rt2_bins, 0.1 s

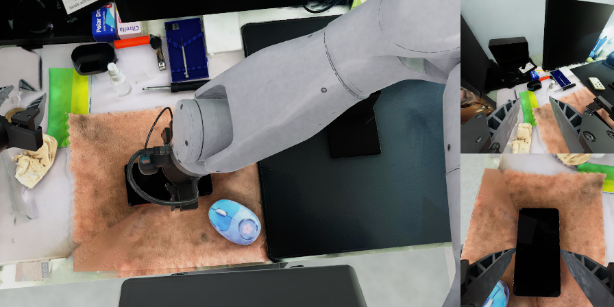R 249 95 32, -3 33 -94, 100 9 0, 75. L 346 279 192, 73 -26 -63, -31 -95 3, 50. Camera 85 5 859, 23 -1 -97, -6 -100 0

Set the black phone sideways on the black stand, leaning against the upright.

0 128 120 143 128 124 130 150 125 106 128 122 138 114 126
